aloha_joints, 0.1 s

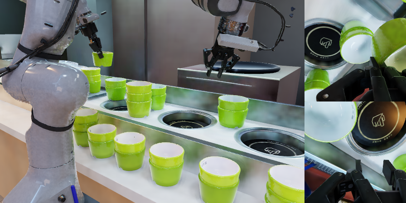R joints 3 14 -28 -99 29 108 -77, 605 -508 187, 12 34 -93, -66 73 17, 40. L joints -9 -4 -14 -121 -5 138 35, 566 101 226, 32 -18 -93, 80 58 16, 6. Camera -308 -920 345, 76 60 -27, 62 -79 0
[-0.154, -0.075, -0.244, -2.110, -0.093, 2.409, 0.613, 0.07, 0.054, 0.249, -0.497, -1.731, 0.512, 1.880, -1.341, 0.45]

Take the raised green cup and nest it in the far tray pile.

[-0.123, -0.105, -0.216, -2.148, -0.097, 2.426, 0.565, 0.00, 0.014, 0.283, -0.521, -1.756, 0.574, 1.980, -1.291, 0.45]
